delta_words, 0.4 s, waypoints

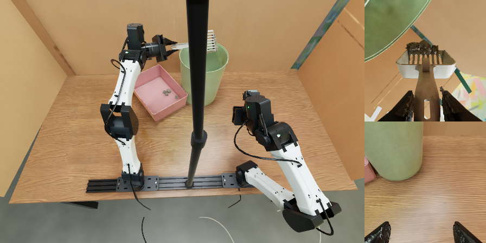R 245 600 420, -2 58 81, 100 0 2, 51. L -28 502 684, 87 19 46, -19 -72 66, 21. Camera 909, 0 86 52, 100 0 0

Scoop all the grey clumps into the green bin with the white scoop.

R away 1 ccw 1 open 1 L right 7 down 1 near 2 tipnear 2 tipright 1 close 21
